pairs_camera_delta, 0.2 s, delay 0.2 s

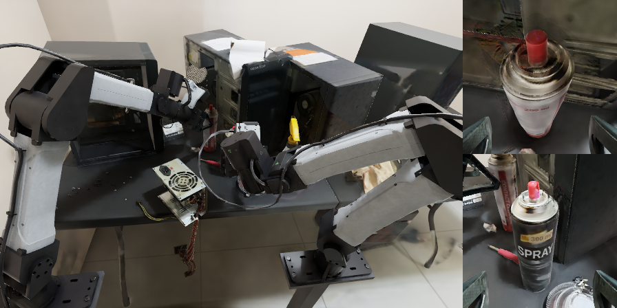R 24 -6 667, -14 -33 93, 99 -4 14, 74. L -101 -117 822, 52 10 85, 74 44 -51, 70. Camera 566, 7 -78 -62

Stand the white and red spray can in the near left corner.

R: position x=+0 y=+0 z=+0 rotation rx=+0.0 ry=+0.0 rz=+0.0 grip=+1 | L: position x=+15 y=-2 z=+27 rotation rx=+1.0 ry=-0.2 rz=-0.6 grip=-1
